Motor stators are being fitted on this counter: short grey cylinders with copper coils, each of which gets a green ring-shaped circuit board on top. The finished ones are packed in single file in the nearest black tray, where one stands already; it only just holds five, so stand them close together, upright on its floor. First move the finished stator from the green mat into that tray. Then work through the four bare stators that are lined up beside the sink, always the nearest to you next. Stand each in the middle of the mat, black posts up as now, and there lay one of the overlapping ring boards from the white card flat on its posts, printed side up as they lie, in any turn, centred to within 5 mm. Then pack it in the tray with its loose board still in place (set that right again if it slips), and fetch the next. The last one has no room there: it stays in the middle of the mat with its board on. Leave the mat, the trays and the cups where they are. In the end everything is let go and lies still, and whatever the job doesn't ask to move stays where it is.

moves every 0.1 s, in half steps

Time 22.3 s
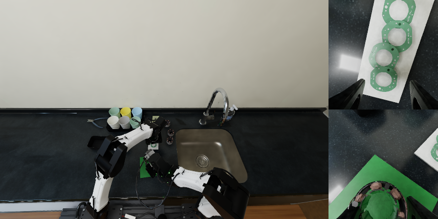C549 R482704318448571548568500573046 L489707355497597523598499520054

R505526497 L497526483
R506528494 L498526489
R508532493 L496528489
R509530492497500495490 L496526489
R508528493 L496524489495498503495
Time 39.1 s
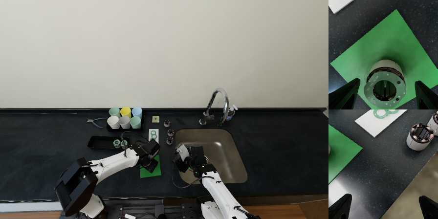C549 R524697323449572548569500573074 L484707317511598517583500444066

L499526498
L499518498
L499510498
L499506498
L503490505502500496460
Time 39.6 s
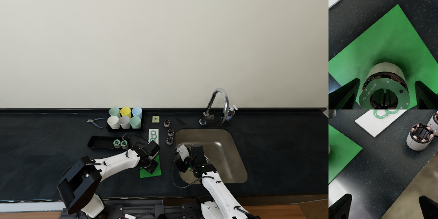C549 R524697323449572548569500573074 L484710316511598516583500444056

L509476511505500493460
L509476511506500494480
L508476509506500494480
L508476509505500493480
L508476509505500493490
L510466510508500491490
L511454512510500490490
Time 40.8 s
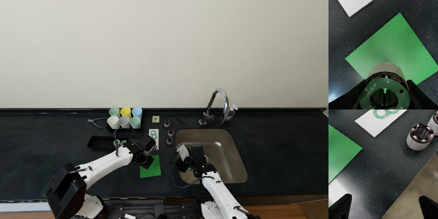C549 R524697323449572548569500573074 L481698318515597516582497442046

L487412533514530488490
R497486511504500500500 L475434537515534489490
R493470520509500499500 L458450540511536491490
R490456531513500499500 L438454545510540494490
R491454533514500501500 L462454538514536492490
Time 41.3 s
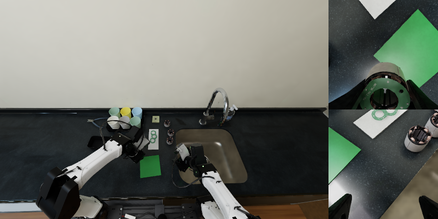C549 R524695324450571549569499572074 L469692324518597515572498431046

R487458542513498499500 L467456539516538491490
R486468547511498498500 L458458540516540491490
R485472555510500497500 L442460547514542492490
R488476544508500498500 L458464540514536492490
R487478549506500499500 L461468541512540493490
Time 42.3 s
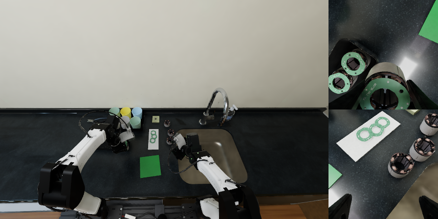C549 R520693340451570552569495572074 L444689336521597512544501410046

R476484571 L437478550511542496490
R481486555 L453480543511536496490
R480484553 L456478539511538496490
R480484558 L450476542510540494490
R476486567 L433476552511540496490
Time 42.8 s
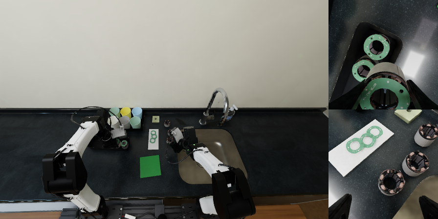C549 R518693350451570552569495572074 L431689342522597508528502404046

R481486552 L450480542513534495490
R482488545 L451480540511534496490
R482486545 L447478540510538494490
R480488550 L433480548511538496490
R483488539 L454484536511530496490
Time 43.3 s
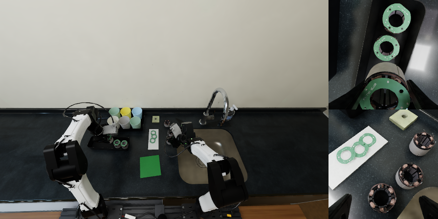C549 R516693357451570552569495572074 L417689349522597505511503401046

R485492534 L466486529510528494490
R484496532502498499500 L469488527507526496490
R485496530 L474488527509520495490
R489506518498498501500 L487502517504514495490
R493514508497498502500 L500510507501512497490
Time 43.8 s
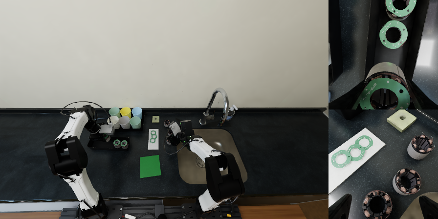C549 R516694360451570552569495572074 L413691352522597503500503400046

R496520505495498503500 L503514505497510499490
R496518505 L503510505499508498490
R497518502495498503500 L505510504498506497490
R496522498493498504500 L506510503498506497490
R497526495492498502500 L508512502498506497490
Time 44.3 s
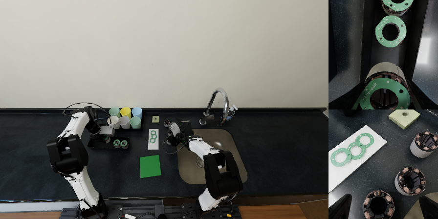C549 R515697360450571550568497573074 L412694351521598499498500400046

R499526494492498502500 L508514502498506497490
R500530493492498502500 L510514501497506495490
R500528493492498502500 L509514499497506495490
R500526493492500502500 L509510499499506494490
R501520495 L509506499500504496490
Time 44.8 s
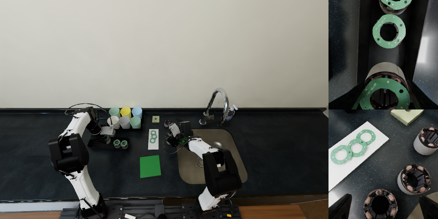C549 R515699359449571549568499573074 L412696351521598497498497400046

R501518495 L510504501501504495490
R501516495 L509502499501504495490
R501516495 L509502499501504495490
R501514497 L510500501501504495490
R501508497 L510498501501504495490
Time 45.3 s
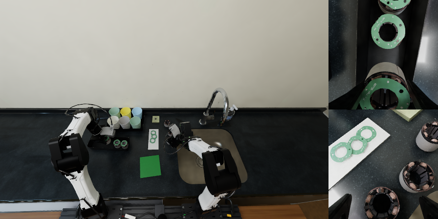C549 R515701359449572547568500573074 L412697351521598497497497400046

L508498502501504495490
L506498503
L505498504
hold
hold
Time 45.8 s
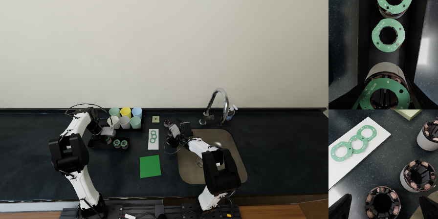C549 R515701359449572547568501573074 L413696351523597497495498400046

hold
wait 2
L499498503
L499496503
R501510502 L499508503
R502520503 L501518502
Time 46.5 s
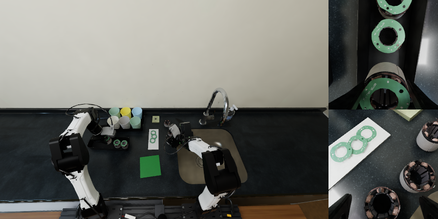C549 R515701359449572547568501573074 L413697351523597497495498400046

R502536503 L502534499
R504548502 L504550491
R502550499 L508560482492498498490
R501546497 L510560481490498499490
R499536498 L508550482492498498490
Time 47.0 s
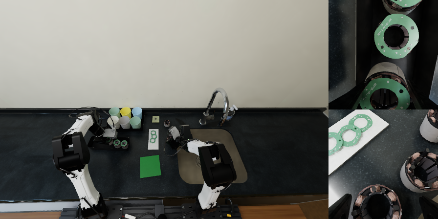C549 R516709360449572548569500573074 L413704353522597500494501400046

R499528498 L506542483493498500490
R499518498 L503534482493498500490
R499510498 L503530482493496500490
R499506498 L504524484495496499490
R499504498 L503522482493496500490
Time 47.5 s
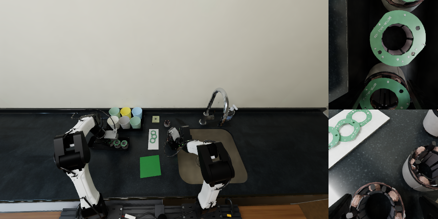C549 R516712360449572547569501573074 L414709353522597499494501400046

R499504498500498500488 L503518482493496500490
R500504500500498500488 L503516485493496500490
R500504500500498500494 L503514485495496499490
L503514485495496499490
L503514485495496499490
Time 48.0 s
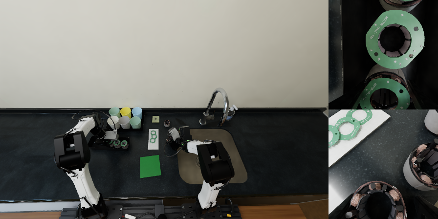C549 R516712359449572547569502573063 L414710352523597499494500400046

L502510487
R498484508506500499463 L501508490496498500514
R497468515510500501463 L501508490496498500509
R497468515509500499480 L499506491496498500506
R497470515509500499480
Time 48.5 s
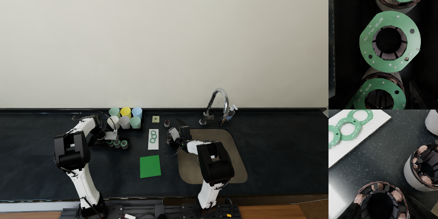C549 R516712359448572547568501573046 L414711351523597498496499400054

R497470515509500499480 L497480502506500503500
R497470515509500499490 L495460507512502505500
R497454518513500502490 L495440507517502506500
R498440520515500503490 L494420510523502508500
R488418519518502499490 L501388513525502507500
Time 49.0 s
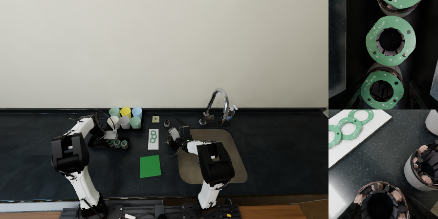C549 R516711359449572547568501573046 L414705351522598503496504400054

R479398519521502497490 L504368516523502508500
R462400501522502499490 L525386520519490505500
R443406484522500501490 L542406533524480505500
R443426473516500504490 L544432525515476503500
R448454454509504504490 L546454520511468498500
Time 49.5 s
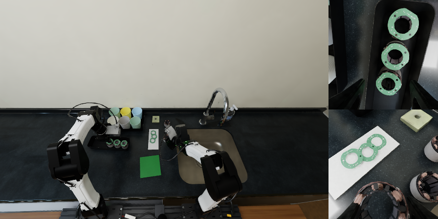C549 R508699355449569552567493574046 L422692353520597510502510401054

R451476443505506504490 L543466519508462498500
R448480442503506505490 L546472515506462499500
R448474442504508507490 L549476509505460497500
R448470445507510508490 L547476510505458497500
R449470444507510508490 L543476507503458498500
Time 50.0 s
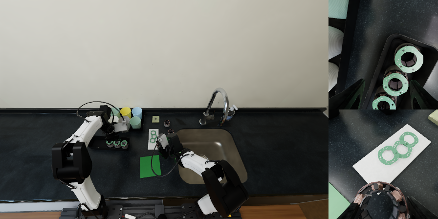C549 R498700341448569550565494576046 L434691355521597515523510403054

R450472446504510507490 L544476509503458498500
R452474445504510507490 L544476509503456498500
R452474445505512509490 L543476510503456498500
R460476454505512509490 L550474511503452498500
R468474465505512509490 L559474515505446497500
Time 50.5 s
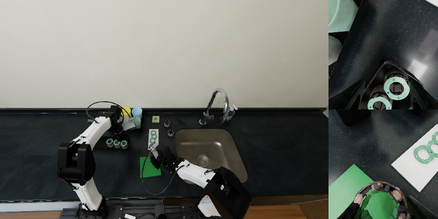C549 R487700327447569549564496576046 L446692357519597517546507411054

R473472474505512509490 L568476514504442495500
R472472472505512509490 L568476514503438494500
R474474475504510507490 L565480513501436495500
R481478479504510507490 L564480519501434495500
R488480486506510506490 L565486525502434496500
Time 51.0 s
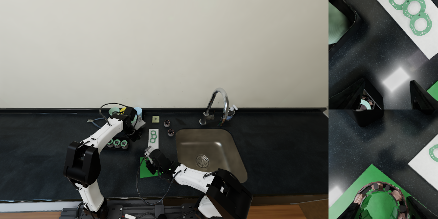C549 R482699321447569549566497575046 L463692356517597520572502431054

R489480488506510506490 L568490535504434495500
R492484491503508505490 L569494539504434495500
R494486494503508505490 L567494540504434495500
R500494496502506503490 L565496541506434494500
R502502496501506502490 L564500539506436494500
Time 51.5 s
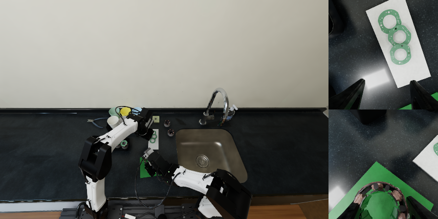C549 R481701318448570549567498574046 L479695358512597521592497460054

R503506498498506501490 L556504537505442497500
R504508500 L548508535504448500500
R501504502 L524498530505462501500
R503506501498504501490 L504504523505474504500
R501504502 L492506518506486506500
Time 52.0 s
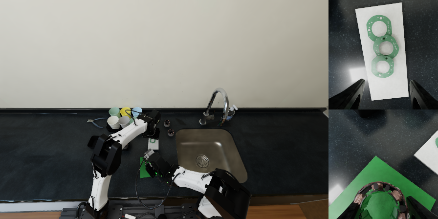C549 R482703318449571548567498574046 L487700360508597521598495483054

R502506499 L491512517504492507500
R502504499 L491510517504496507500
R501504502498504501490 L492514514502496508500
R499500503 L491512512504498507500
R499500503 L489512513504498507500
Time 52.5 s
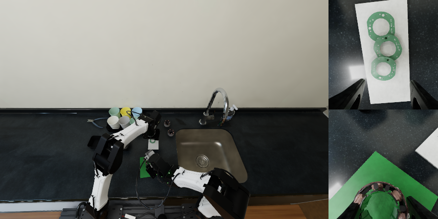C549 R483705317449572548567498574046 L487703360507598520599496485054

R498498501 L488514511502498508500
R498500501 L488518507501498509500
R500502500498504501490 L488520507501498509500
L488512507502498508500
L487506510504498507500
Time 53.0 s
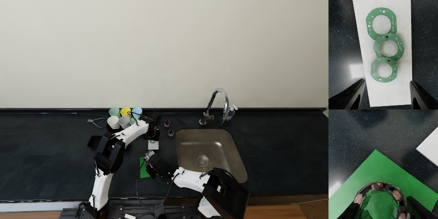C549 R483705317450572547567498574046 L487706360506598518599497485054

R498496504 L490504510504498507500
R498496504 L490502510506498506500
R498496504 L489502513506498506500
R498494504 L488502511504498507500
R498494504 L492500509504500507500
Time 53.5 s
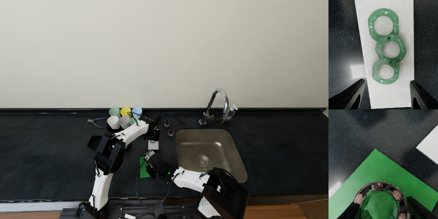C549 R483706317450573547568499573046 L486707360505598519599498486054

R498494504 L493498508
R498494504 L497496506
R498494504 L500494507
R498494504 L503494505
R498494504 L503494505
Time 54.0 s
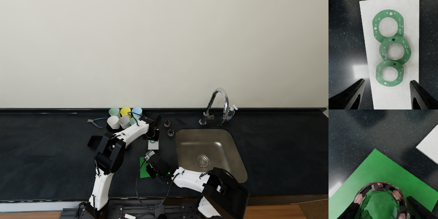C549 R483706317450573547568500573046 L485707360502598519599500486054

R498494504 L503494505
R498494504 L503494505
R498494504 L502494503
R498494504
R498494504
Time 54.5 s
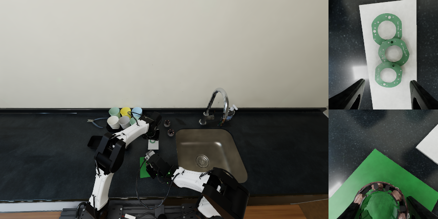C549 R483706317450573547568499573046 L485706361503598520599500486054

R497496502
R497496502
R498502504 L502510496
R499508505 L503520494
R498508504 L503520494
R500518500 L500530488
R502522499 L498538485
R503526498 L498542480
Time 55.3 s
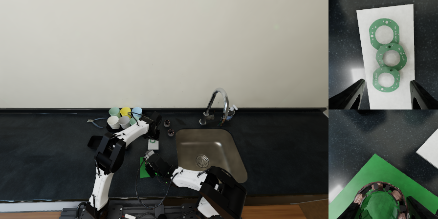C549 R482706318449571548568500573046 L486707363504597523599499486054

R506530494 L498540480494500501500
R509532492 L498538480494500501495
R513534490 L499536482494500501495
R515536489 L499538482
R516536488497498495490 L499534482
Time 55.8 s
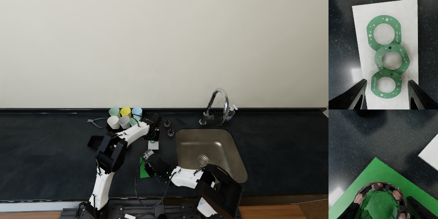C549 R480707319448570549568500573046 L486711362504597522599499486050

R519534485496498493490 L498528480
R522534483495498491490 L499522482
R522532483495498491490 L499520482
R522532483495498491490 L499520482
R522532483495498491490 L499520482
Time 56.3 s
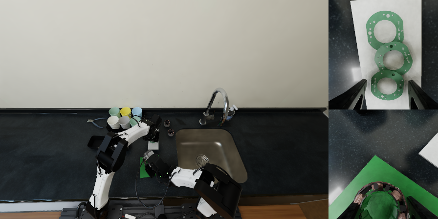C549 R481708319448570549568500573046 L486713361503598521599500486050

R516526488496498493490 L501514486
R508516493 L502508492
R503508498 L502504496
L501502497
hold
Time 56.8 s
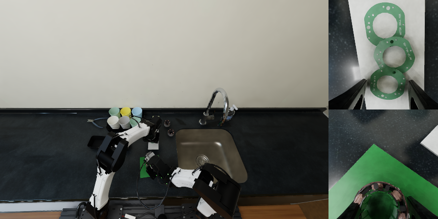C549 R483711317450572548568499573046 L486714360503598520599500485050

hold
hold
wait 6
R499500498500500500529 L501502497500498500481
R500498500500500500529 L501502497500498500481
R501500497500500500520 L500502496498500501491
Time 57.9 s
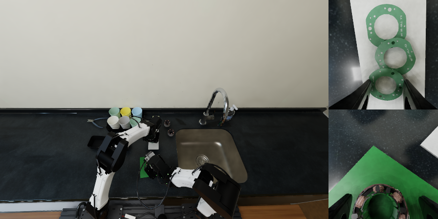C549 R483711318449571548568499573073 L486714361503598521599500486039

L500502496498500501493
L500502496498500501493
L500502496498500501493
R495482503503500505500 L503484501503500498490
R488460507506500510500 L506468506507500496490
R494446497509500508500 L506468506507502496490
R499436487510500506500 L507470508507502496490
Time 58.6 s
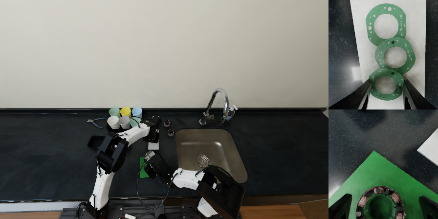C549 R483708318448570549568499573074 L486714361503598521599500486038

R532426479509502504500 L507446512510500494490
R558420472510502506500 L509422516516500491490
R574432488510502506500 L514410513514504488490
R577454506508500502500 L515402510513506486490
R579478513 L517404509511508487490
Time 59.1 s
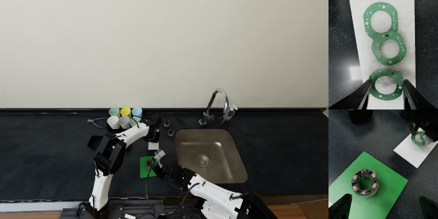C549 R497693316448566555571497571074 L487709358506598520599497485038

R574488513501494495500 L515400494514514488490
R570488517502490496500 L514390480516518488490
R568488521502488496500 L509382467519520489490
R563490517502486496500 L503400450517522493490
R556486517502484496500 L496426437514522497490
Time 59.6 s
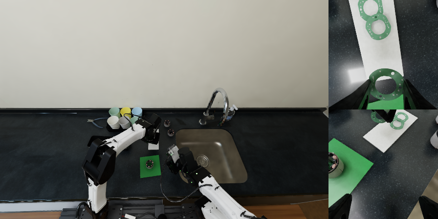C549 R515693321453569555573495568074 L488697349512597521597493477038

R549482518503484498500 L493444432511522498490
R533476518505484501500 L494450430509522499490
R515470519508484502500 L496448433511522498490
R507470517506486503500 L497448435511522496490
R502484511502488503500 L496454433511522496490
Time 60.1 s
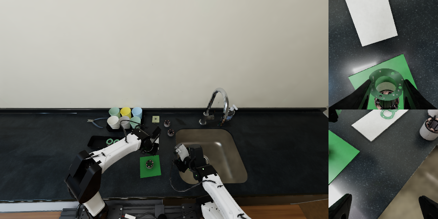C549 R524694323453571552570495571074 L487694331514597519593494464038

R498494508500492504500 L496460433511522496490
R493498504499492505500 L498464441510520497490
R494506501497496506500 L499470454510518497490
R495514499494496506500 L498476464510514497490
R495514496493498504500 L497476483508510498490
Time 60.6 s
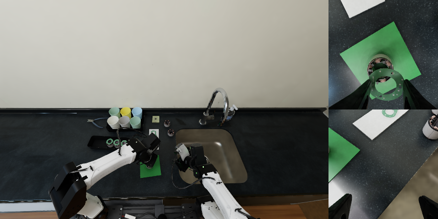C549 R524696323451572549569497573074 L486693317515598516589494455038

R496512493493498504500 L497484502509506499490
R497506495 L494490513510504501490
R498506497 L490496515509502504490
R498506497 L494494517511502503490
R498506497 L496492521511502503490
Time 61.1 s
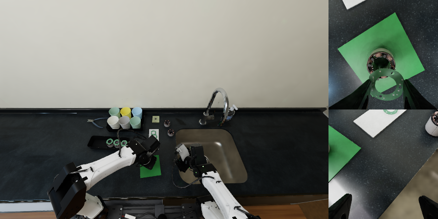C549 R524697323450572548569499573074 L485695315513598515589495454038

R498502497 L496496521510502506490
L496500521510502506490
L495502519508502507490
L495500519507502505490
L498494520509502504490
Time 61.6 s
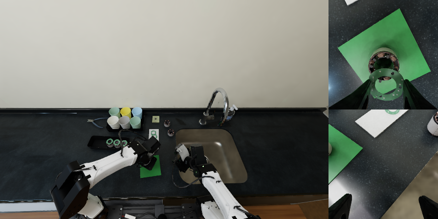C549 R524697323449572547568500573074 L484698315510599514589497455038

L498490520510502501490
L499488522510502501490
L500486521510502501490
L500484521512502500490
L500484521512502500490
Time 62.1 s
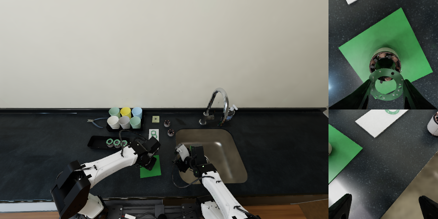C549 R524697323449572547568500573074 L484699315509598515589498455038

L502486520509502499490
L502486515507502500490
L503486512506502499490
L504486511
L506486510
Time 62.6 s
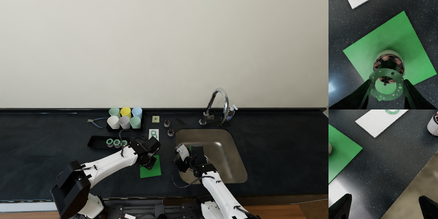C549 R524697323449572547568500573074 L483699316508598517588501453038

L507488508
L507490505
L504494502
L503494501
L500496500
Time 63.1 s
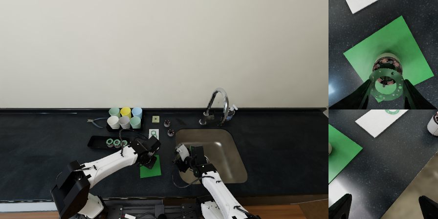C549 R524697323449572547568500573074 L484698317509598518588501453038

hold
hold
hold
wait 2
L502508499
L502514499
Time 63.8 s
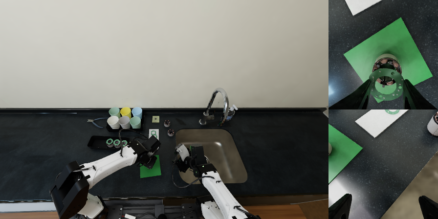C549 R524697323449572547568500573074 L484697318510598519588500453038

L499522498
L494528494
L491536489493500504490
L487542485492500507490
L486546483491500508490
